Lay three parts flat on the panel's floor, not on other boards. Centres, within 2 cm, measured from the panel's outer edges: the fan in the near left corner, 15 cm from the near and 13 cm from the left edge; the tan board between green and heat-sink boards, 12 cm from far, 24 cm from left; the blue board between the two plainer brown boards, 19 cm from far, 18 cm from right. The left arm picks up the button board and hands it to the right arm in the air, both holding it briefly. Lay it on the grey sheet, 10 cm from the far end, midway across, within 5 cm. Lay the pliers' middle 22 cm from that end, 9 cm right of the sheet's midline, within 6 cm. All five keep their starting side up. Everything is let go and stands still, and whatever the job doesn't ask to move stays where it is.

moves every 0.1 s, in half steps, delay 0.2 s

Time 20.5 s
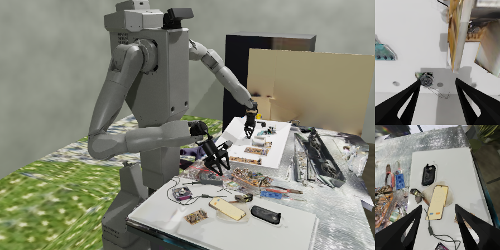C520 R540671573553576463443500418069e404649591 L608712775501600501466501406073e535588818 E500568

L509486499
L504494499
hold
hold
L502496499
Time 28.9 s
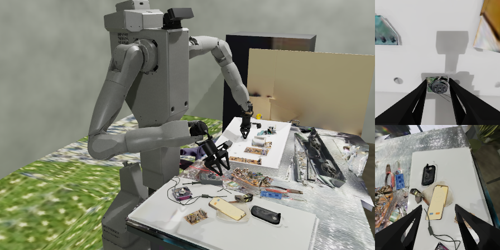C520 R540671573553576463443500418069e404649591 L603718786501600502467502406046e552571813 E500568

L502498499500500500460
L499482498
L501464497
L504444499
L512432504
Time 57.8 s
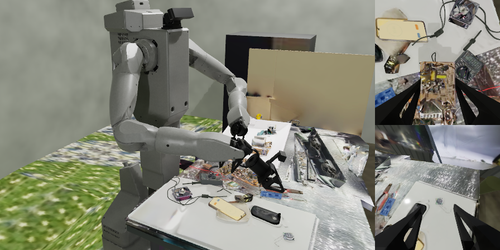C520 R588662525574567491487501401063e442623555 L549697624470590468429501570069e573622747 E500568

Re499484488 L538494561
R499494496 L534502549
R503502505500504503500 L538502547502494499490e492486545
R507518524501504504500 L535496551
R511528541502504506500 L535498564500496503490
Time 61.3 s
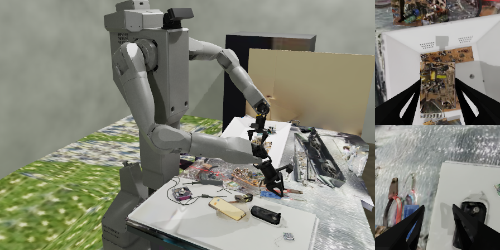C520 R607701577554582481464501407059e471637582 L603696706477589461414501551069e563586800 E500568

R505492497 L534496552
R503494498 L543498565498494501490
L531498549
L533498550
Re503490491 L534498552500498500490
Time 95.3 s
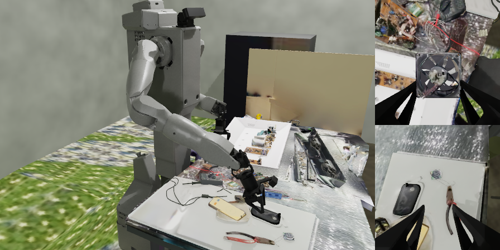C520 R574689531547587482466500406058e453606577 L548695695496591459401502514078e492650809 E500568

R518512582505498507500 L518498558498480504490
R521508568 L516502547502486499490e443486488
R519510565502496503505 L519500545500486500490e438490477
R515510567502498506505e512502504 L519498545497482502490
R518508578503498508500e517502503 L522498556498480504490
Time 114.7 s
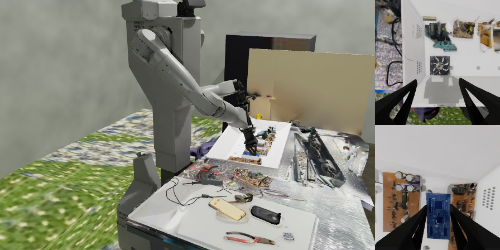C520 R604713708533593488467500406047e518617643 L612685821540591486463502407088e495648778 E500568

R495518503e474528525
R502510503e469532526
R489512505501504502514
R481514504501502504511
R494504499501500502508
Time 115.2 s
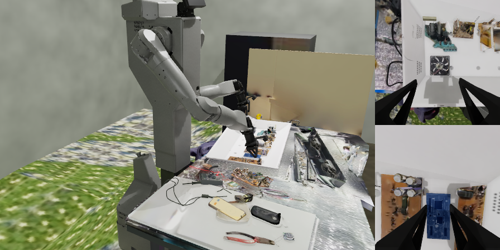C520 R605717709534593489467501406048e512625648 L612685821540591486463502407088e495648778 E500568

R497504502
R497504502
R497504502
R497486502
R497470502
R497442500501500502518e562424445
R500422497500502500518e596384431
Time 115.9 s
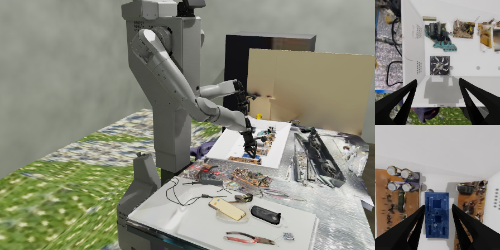C520 R602718710532594488466500406057e512624648 L612685821540591486463502407088e495648778 E500568

R512398486496500498525e589368435
R516378489497500495516e567368446
R513390494497500495509e542386469 L499494498
R512418496 L500488497
R503462498 L500486497
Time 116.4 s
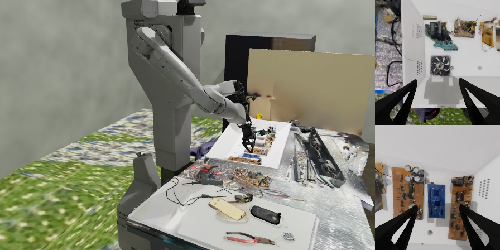C520 R600704710531595490467501406088e520611639 L612687821540591486463502407088e496645777 E500568

R492486506 L499488498
R493496505 L500494500
R496498505
R500496503
R501496502
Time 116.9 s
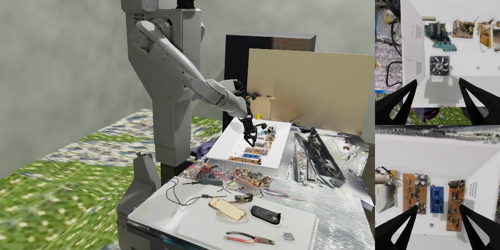C520 R601697709532594489466501406088e522602638 L612686821539591486462502407088e496639775 E500568

R501496502
R501496502
R501494502
R501496502
R500496500
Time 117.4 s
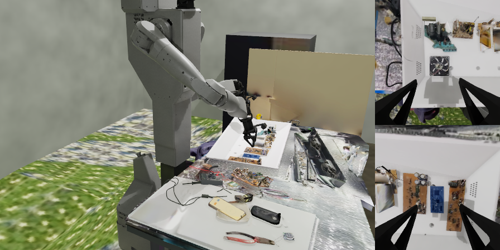C520 R601697710532594489466501406088e522602638 L612686820539591486462502407088e496639775 E500568

R500496500
R500496500
R502496499
R502496499
R502496499
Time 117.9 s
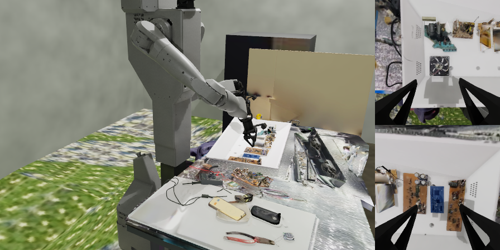C520 R601697710532594489466501406088e522602638 L612686820539591486462502407088e496639775 E500568

hold
hold
hold
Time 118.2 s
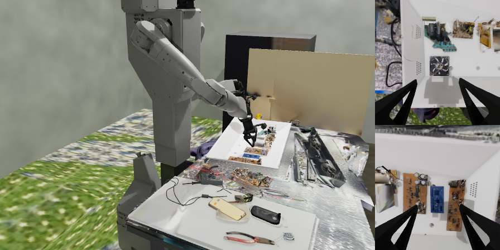C520 R601697710532594489466501406088e522602638 L612686820539591486462502407088e496639775 E500568

hold
hold
hold
hold
hold
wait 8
done
